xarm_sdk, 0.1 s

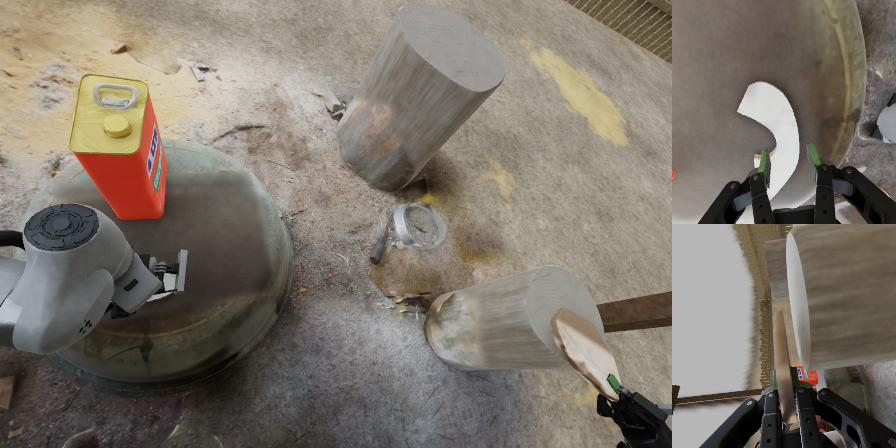R 419 -742 468, 77 63 3, 2 2 -100, 16. L 413 338 270, 0 0 -100, -93 -37 0, 50. Camera 292 112 1028, 48 -21 -85, 16 -93 32
right.set_servo_cartesian([419.4, -741.6, 467.8, -88.4, 0.3, -50.6])
right.set_gripper_position(154)
left.set_servo_cartesian([413.1, 337.9, 270.4, -180.0, 0.2, -68.5])
left.set_gripper_position(482)

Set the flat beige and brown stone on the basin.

right.set_servo_cartesian([414.3, -726.4, 467.7, -88.5, 0.3, -50.6])
right.set_gripper_position(2)
left.set_servo_cartesian([413.3, 337.8, 270.4, -179.8, 0.2, -68.5])
left.set_gripper_position(481)
